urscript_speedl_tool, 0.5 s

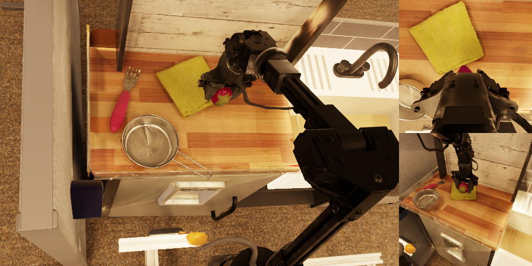R 212 638 346, 0 100 -1, 99 0 13, 34. Camera 704, 24 90 37, 96 -26 0

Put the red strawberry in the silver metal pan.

speedl(in_tool([-0.064, -0.112, -0.001, 0.00, 0.01, -0.42]), a=5)
rq_move(102)
